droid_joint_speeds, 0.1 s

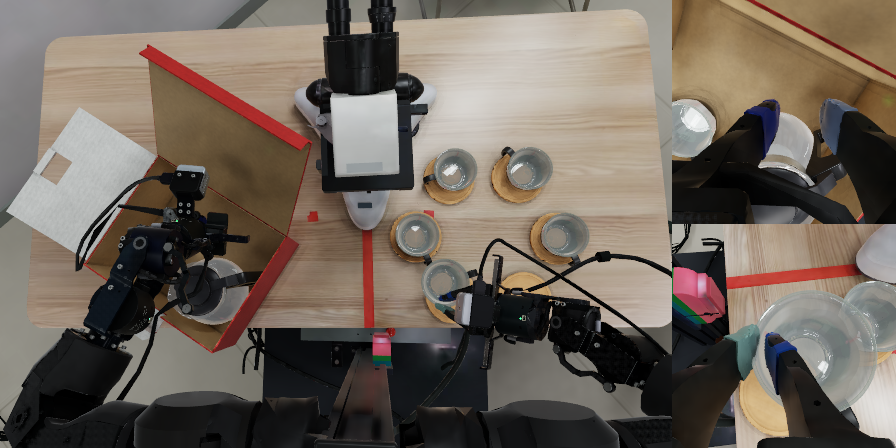R joints 4 74 -63 100 15 21 26, 130 -115 122, 12 77 -63, 99 -14 2, 6. L joints -5 -63 20 108 -62 20 61, 253 251 155, 31 -7 -95, -11 -99 3, 27. Camera 143 -4 926, 14 7 -99, 1 -100 -7

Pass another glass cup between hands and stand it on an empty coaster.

[-0.10, 0.02, -0.06, -0.31, -0.11, -0.06, 0.44, 1.00, 0.13, 0.02, -0.03, -0.37, -0.01, 0.08, -0.18, 0.73]
